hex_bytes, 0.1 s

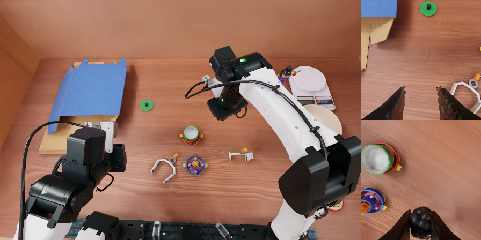R 110 576 302, -6 100 7, 88 2 47, 20. L -210 546 183, 2 78 63, 100 1 -3, 33. Camera 752, -4 90 44, 100 4 0

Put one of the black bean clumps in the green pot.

8796FF89580A7F97AEE98800800800800800800A4C
